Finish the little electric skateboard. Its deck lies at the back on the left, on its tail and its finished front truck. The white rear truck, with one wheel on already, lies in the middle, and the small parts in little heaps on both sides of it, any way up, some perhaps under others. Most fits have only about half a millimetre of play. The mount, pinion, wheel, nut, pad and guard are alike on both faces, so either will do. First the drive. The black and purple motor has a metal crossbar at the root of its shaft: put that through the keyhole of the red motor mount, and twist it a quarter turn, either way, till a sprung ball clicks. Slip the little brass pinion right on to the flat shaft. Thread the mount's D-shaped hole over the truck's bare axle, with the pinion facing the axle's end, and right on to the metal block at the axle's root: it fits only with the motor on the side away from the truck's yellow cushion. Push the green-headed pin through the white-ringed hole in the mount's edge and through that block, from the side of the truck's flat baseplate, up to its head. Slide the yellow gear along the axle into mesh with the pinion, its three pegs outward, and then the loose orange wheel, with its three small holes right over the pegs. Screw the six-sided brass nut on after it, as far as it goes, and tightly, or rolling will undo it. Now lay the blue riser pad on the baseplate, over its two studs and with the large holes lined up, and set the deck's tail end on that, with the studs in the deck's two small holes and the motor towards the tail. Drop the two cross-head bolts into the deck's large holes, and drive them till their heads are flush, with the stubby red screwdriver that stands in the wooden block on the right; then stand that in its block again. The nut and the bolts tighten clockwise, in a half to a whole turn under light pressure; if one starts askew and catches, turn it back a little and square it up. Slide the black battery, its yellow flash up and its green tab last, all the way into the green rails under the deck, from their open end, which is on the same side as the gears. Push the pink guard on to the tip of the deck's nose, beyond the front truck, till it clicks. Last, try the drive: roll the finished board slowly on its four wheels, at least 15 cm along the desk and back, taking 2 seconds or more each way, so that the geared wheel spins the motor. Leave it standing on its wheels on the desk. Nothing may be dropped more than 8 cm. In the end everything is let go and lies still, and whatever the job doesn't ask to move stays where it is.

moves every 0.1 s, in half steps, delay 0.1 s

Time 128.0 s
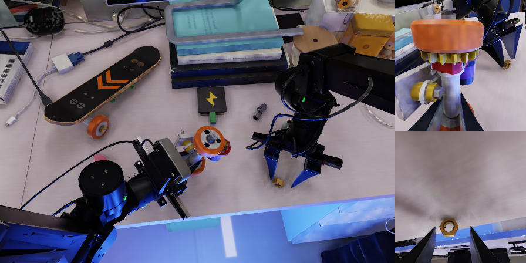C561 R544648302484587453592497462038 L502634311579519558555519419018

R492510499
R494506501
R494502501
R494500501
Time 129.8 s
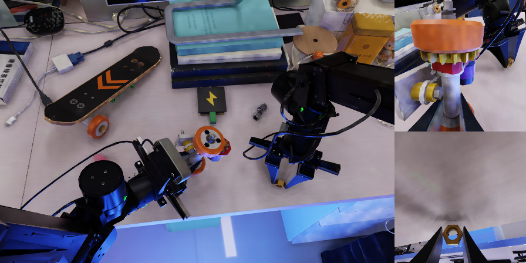C561 R542648301488594468592498462022 L502634311579519558555519419018

R505504509542502480490
R503504512542502480490
R503504514542502480490
R503504514544502481490
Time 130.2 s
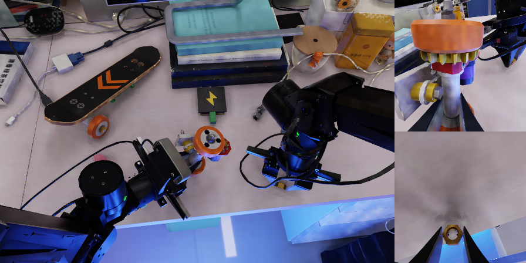C561 R543648301500600492592497461022 L502634311579519558555519419018

R505504515544504481490
R505504515544504481490
R504504517546504481490
R502502516546502481490
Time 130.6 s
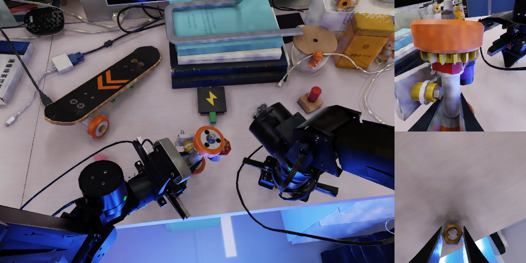C561 R543650300511598517592497460022 L502634311579519558555519419018

R502500516532502487490
R502498516517504494490
R503496514508504497490
R505498511506502497490
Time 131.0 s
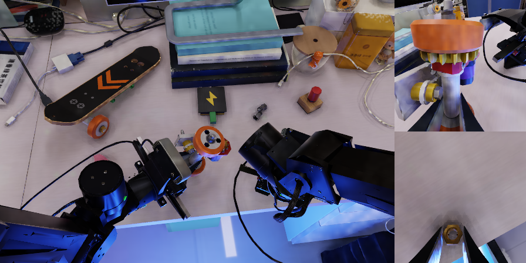C561 R543650301516595528591497459022 L502634311579519558555519419018

R505498511
R503498510
R501500506
R502500504
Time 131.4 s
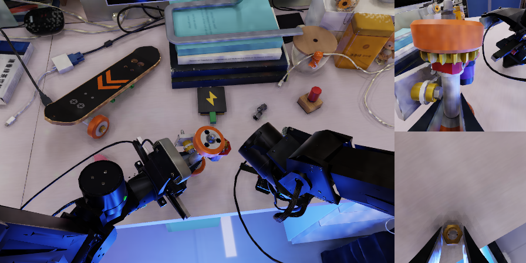C561 R543650302517594530591497459022 L502634311579519558555519419018

hold
hold
hold
R500500500500500500514
R500500500500500500511
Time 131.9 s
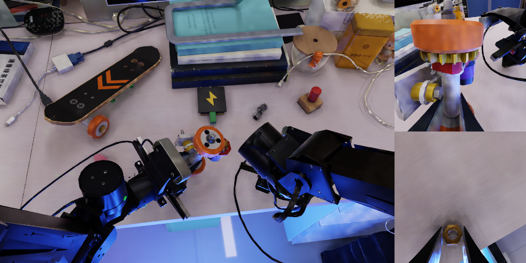C561 R544650303517594531591497459023 L502634311579519558555519419018

R500500500500500500509
hold
hold
hold
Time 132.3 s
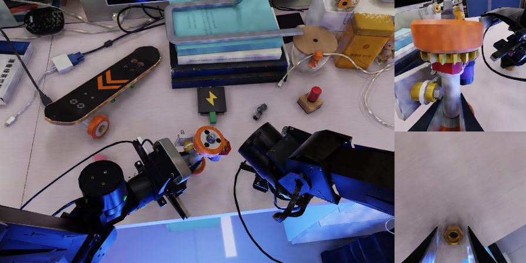C561 R544650303517594531591497459032 L502634311579519558555519419018

R497478494494492501500
R493458489490486503500
R493460489481474504500
R499478492475468505500
R501488494471462505500
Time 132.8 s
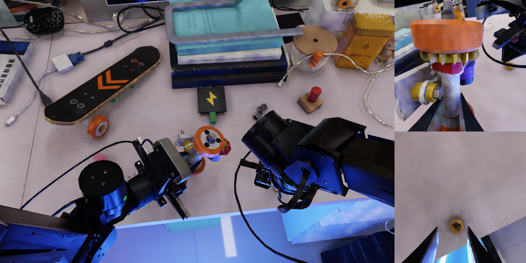C561 R543643302512596525595496470032 L502634311579519558555519419018

R497488494471460505500
R495488493471460505500
R497488492471462507500
R499488494473462507500
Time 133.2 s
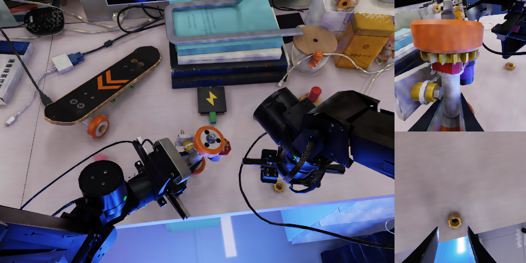C561 R543641303506599511600495492032 L502634311579519558555519419018

R497486494473462507500
R497492492481474506500
R497496490489486505500
R497498490494494503500
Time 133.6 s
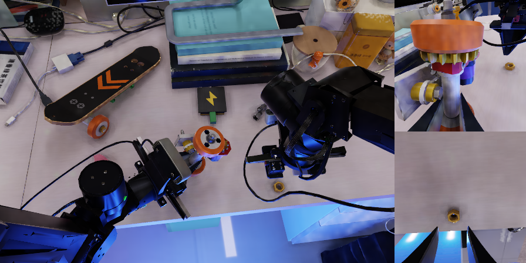C561 R544639303502600501600497508032 L502634311579519558555519419018

R495498491
R495498493
R494500495
R496500498
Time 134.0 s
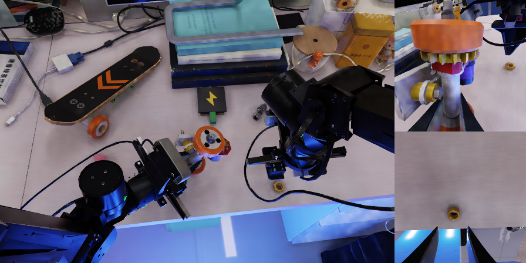C561 R544639303502600500600498509032 L502634311579519558555519419018

hold
hold
hold
R500518496500498502500
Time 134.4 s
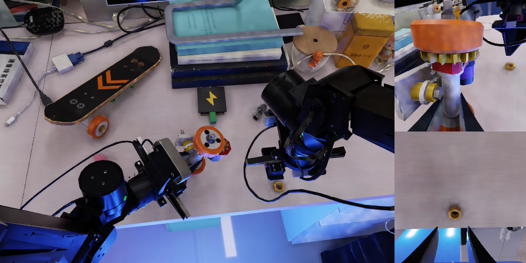C561 R543639302501600499600499509032 L502634311579519558555519419018

R503532492498498504500
R503536492498496504500
R500522498
R500518502
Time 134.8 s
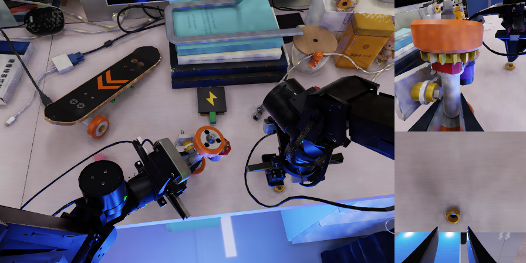C561 R544644301500600498599501511032 L502634311579519558555519419018

R500520502
R500522500
R498520500
R498518500
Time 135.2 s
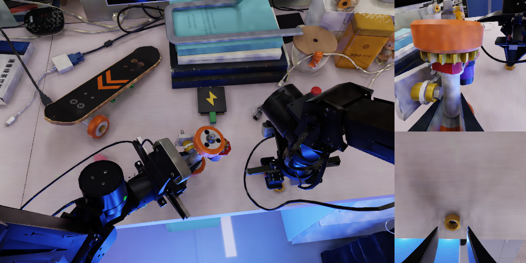C561 R544647301499600498599501512032 L502634311579519558555519419018

R500512500
R500512500
R500516500
R500512500
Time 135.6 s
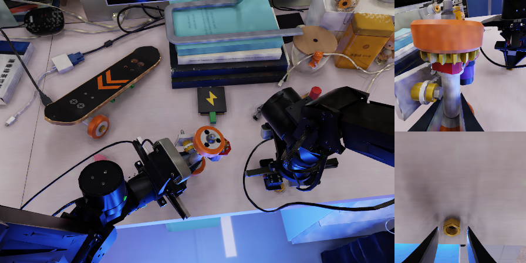C561 R544650301499600498599501512032 L502634311579519558555519419018

R500506500
R500502500502502502468
R500504500500500502468
R500502500500500502481
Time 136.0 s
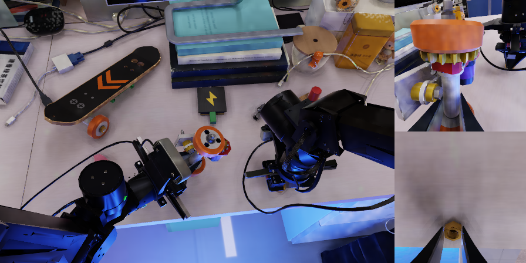C561 R544650301499600498599501512020 L502634311579519558555519419018

R500502500500500500481
R500502500500500500481
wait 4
R492462501502498502490
R483424504502494504490
R459398510505484513490
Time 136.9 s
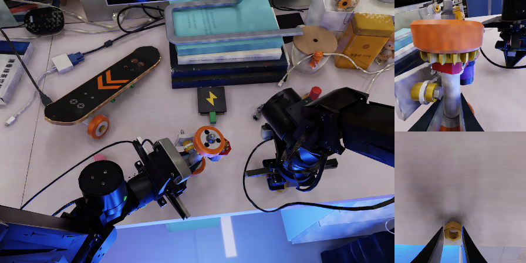C561 R543644302498600499599503512020 L502634311579519558555519419018

R439400510504474517490
R427404508502470520490
R425406510502468520490
R456444501507436511490
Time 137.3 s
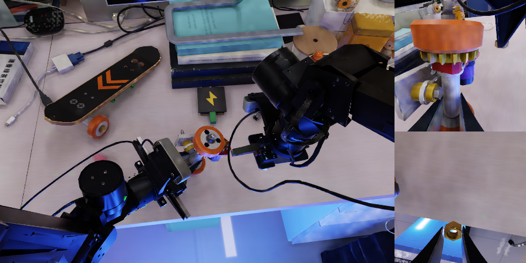C561 R529626306484599502595514529020 L502634311579519558555519419018

R487478493514404501490
R503498492519384496490
R500496496522378498490
R498496496522378498490
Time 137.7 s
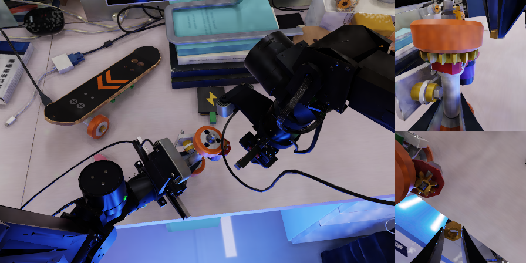C561 R528624306482598501558509581020 L502634311579519558555519419018

R498496496522378498490
R500496496522376498490
R500494498524376499490
R500494496524376499490
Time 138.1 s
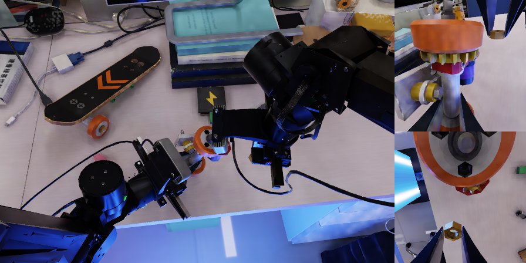C561 R528624307482598501486496599020 L502634311579519558555519419018

R500494496524376499490
R500494498524376499490
R500494498524378499490
R500494498524378499490
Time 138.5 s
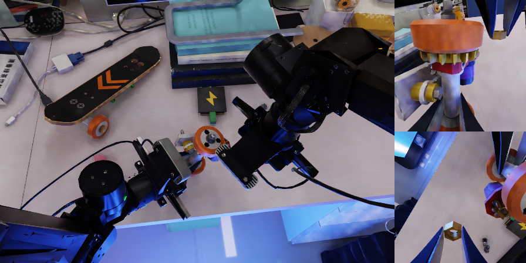C561 R528624307481598501422485561020 L502634311579519558555519419018

R500494498522376498490
R500494498522376498490
R500494498522378498490
R476462503517412506490
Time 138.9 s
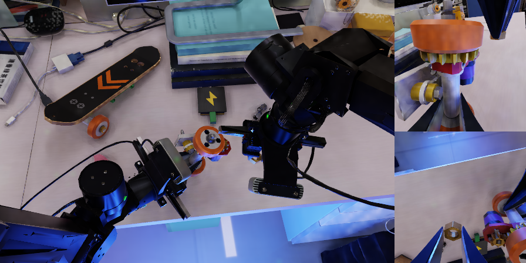C561 R527624307481598500403481488020 L502634311579519558555519419018

R449430509513444513490
R433414509506464519490
R433418505502468518490
R454452499499478512490
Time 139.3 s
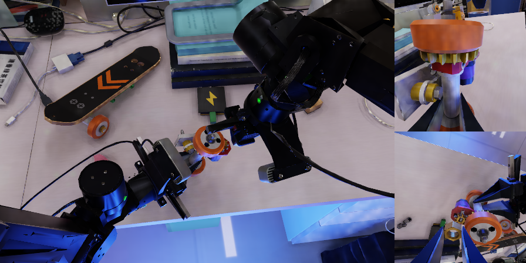C561 R515610311471596502413474459020 L502634311579519558555519419018

R475482493497488506490
R485500492498492502490
R484498496500494504490
R482494498500494504490
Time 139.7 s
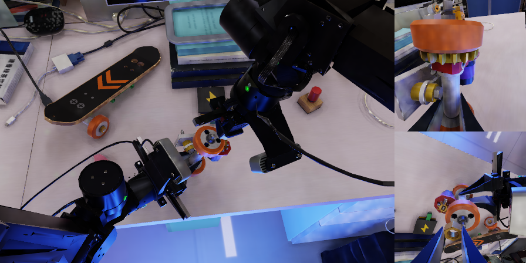C561 R511609311468595499416471454020 L502634311579519558555519419018

R480494500502494504490
R484494496500496504490
R490494495
R496494496
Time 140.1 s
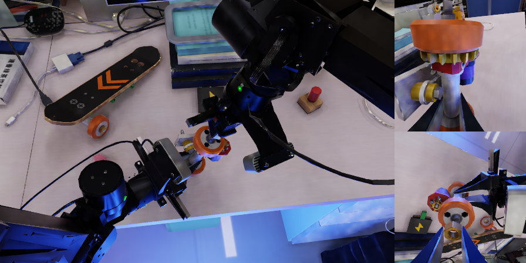C561 R509609311467594499418470452020 L502634311579519558555519419018

R496494498
R496494498
R498494496
R498496496
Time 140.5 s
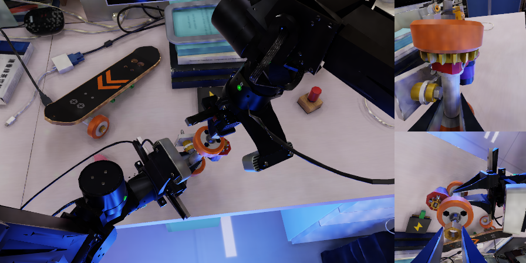C561 R509608312466594499418470452020 L502634311579519558555519419018

R500498496
hold
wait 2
R498504498506494501490
R496510498510488501490
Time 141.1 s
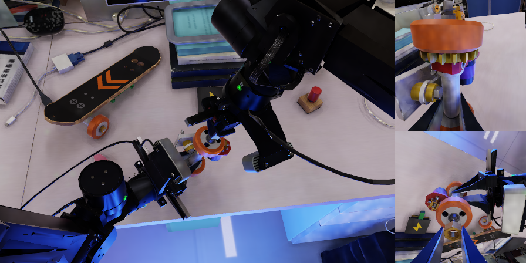C561 R509608311466594498418470451020 L502634311579519558555519419018

R496510502510488501490
R497508508508490501490
R497510506506490501490
R498510504506490501490
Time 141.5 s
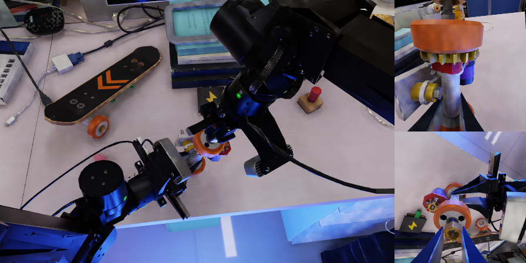C561 R508610311465594500422471444020 L502634311579519558555519419018

R496510502504494500490
R496508502
R496508500
R494510499
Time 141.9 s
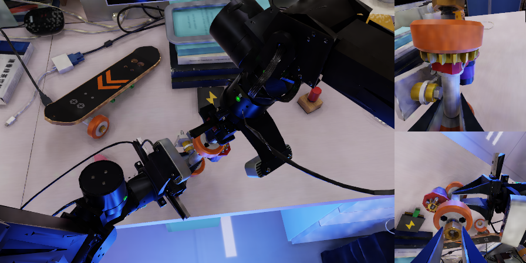C561 R507611311465594500424472442020 L502635311579520558555519419018

R494508499484542500490 L500496500
R496506500468586501490 L502494500
R496506498456614501490 L502494498
R496506498453622503490 L502496500
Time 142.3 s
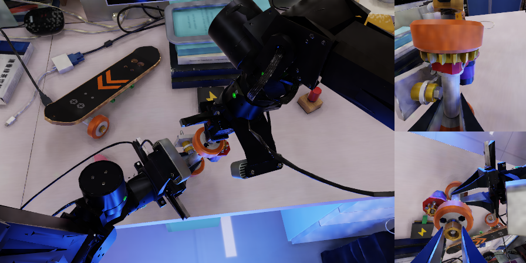C561 R508612311465594502408466482020 L502634311579520558555520419018

R496506496451624503490
R496506498451624503490
R494504499468580503490
R492504499484536500490
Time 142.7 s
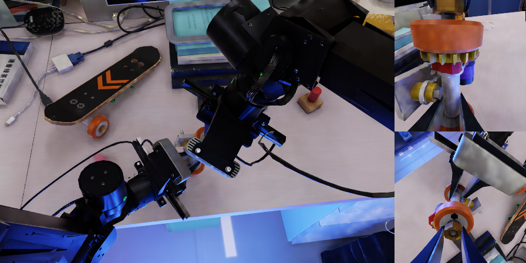C561 R508612311465594502421469552020 L502634311579519558555520419018

R492504499478554502490
R494504499466590502490
R494504499457614504490
R492504499453622503490
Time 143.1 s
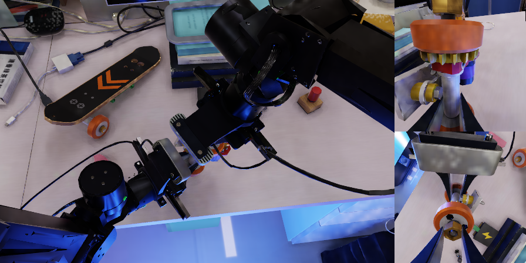C561 R508612311466594502453481586020 L502634311579519558555520419018

R492504499453624505490
R494504499453624505490
R494504499453624505490
R494504499453624505490
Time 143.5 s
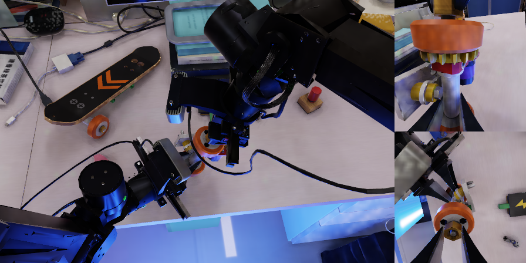C561 R508612310467594503528507596020 L502634311579519558555520419018

R492504499469580505490
R492504499486534503490
R492504499494508501490
R494504499
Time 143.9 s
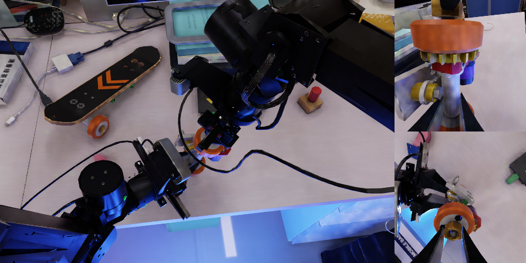C561 R508612310467594503558518579020 L502634311579519558555520419018

R494504499
R492502499
R494502499
R494502499
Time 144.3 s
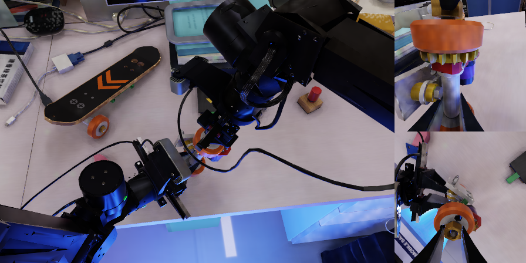C561 R508612310468595502559518579020 L502634311579519558555519419018

R494500497
R494500497
R494500497
R494500497
R494500497
R496498498
R496498498
R496498498
R496498498
R496502498
R498508500
R498506500483544504490
R498504500467586505490 L502496498
R498500500459612504490 L502492498
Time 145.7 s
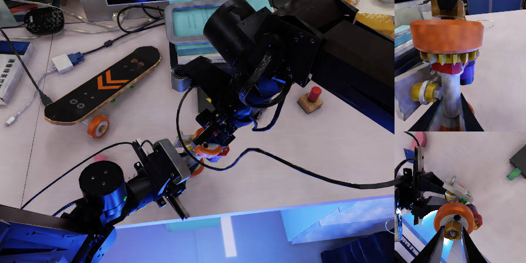C561 R508614310467594502575526561020 L502635311579521558555519419018

R498500500455620503490 L502492498
R500500500455622503490 L502492498
R500500500455622503490 L504492498
R500498500456622501490 L502494498
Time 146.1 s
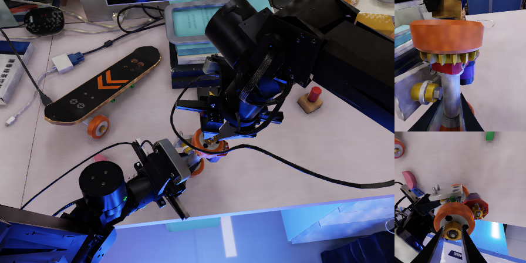C561 R507613310466594501593533486020 L502635311579520558555519419018

R500500500456622501490 L502494498
R500500500456622501490 L502494498
R500500500456622501490 L502496498
R500502500456622501490
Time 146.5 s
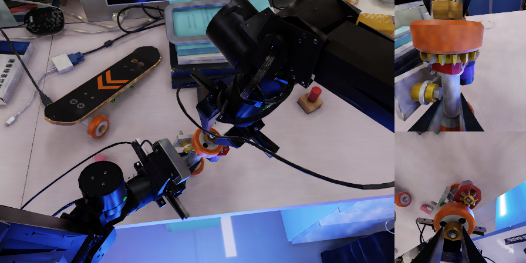C561 R506613310466594500554520418020 L502635311579520559556519419018

R502502500456622501490
R502502500456622501490
R502502500456622501490
R502502500456622499490
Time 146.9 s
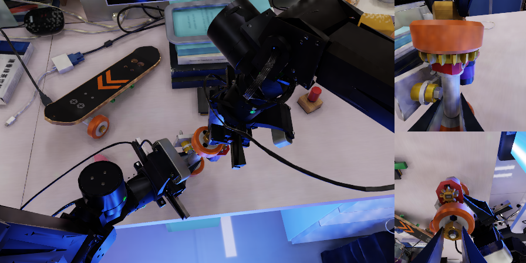C561 R506613311465594500482493402020 L502635311579520559555519419018

R502502500456622499490
R502502502472580499490
R502502502488536499490
R502502502498510498490
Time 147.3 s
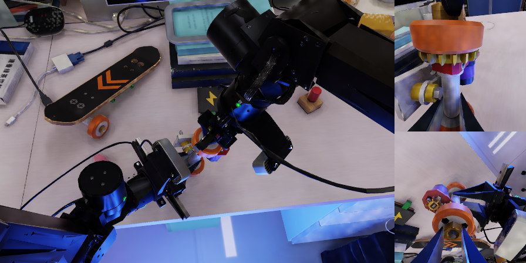C561 R506613311464593500437476427020 L502635311579520558555519419018

hold
hold
R500500502
R500500500
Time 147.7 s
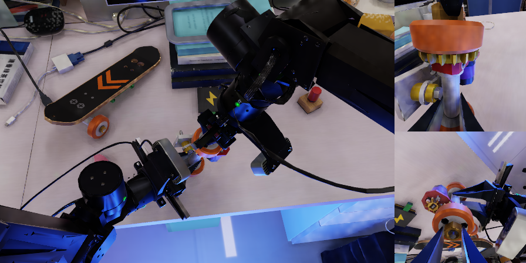C561 R506613311465594500436475428020 L502635311579520558555519419018

R500500500502502498514
R500500502502500498512
R500500502502500498510
R509502507 L496504504
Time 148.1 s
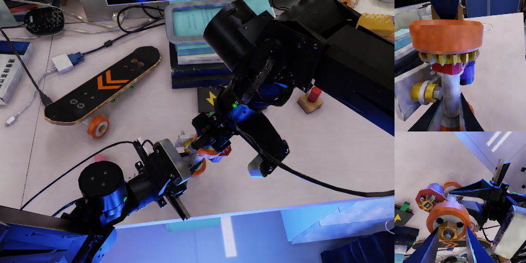C561 R505612310464593499436474428031 L502634311580519557554519418018

R509504507 L496504504
R509504507 L496504504
R509502507517464496500 L496504504
R509502507531426495500 L496504504
R509502507541404494500 L498504504
R509504507543398494500 L498504504
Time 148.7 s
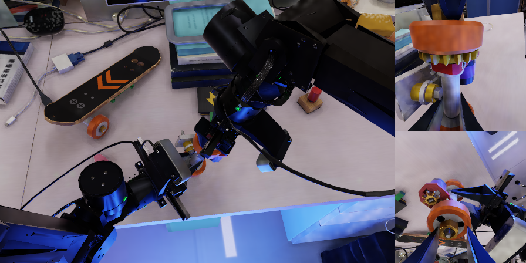C561 R505612310464593499466486407031 L502634311580519557554519418018

R509502507543396494500 L498504502
R512502505543396494500 L496504502
R512504505543396494500 L498504502
R514504505543396492500 L498504502
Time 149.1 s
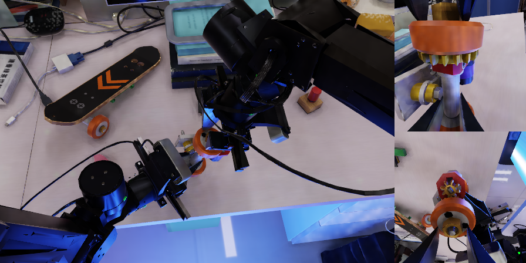C561 R504612309464593499529511405031 L502634311580519557554520418018

R514504505543396492500 L498504502
R515504506543398492500 L498504502
R515504508543398490500
R515504510545398491500
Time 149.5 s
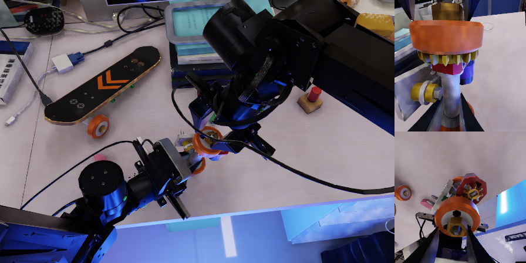C561 R504612308464593498579530447031 L502634312579519558555520419018

R515504510531434493469
R513502511517470494469
R509500513508492497480 L505502492
R509500513506498497480 L505500492
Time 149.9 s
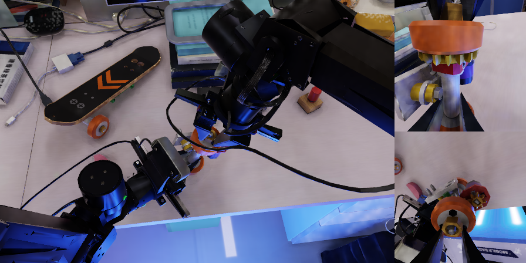C561 R505613308465594498591533475020 L501634312578519560556519420018

R509498513506500497480 L505500492
R509500513506502497490 L505500494
R507500511 L505500494
R507500513490542499490 L505500494
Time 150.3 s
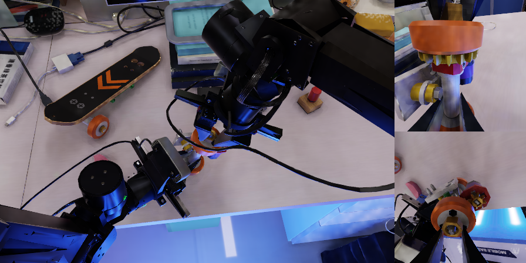C561 R506613308466594498591533476020 L502634312578519559556519420018

R507500511476580499490 L503500494
R507500511466606498490 L502500496
R507498513464614498490
R509500513478576498490
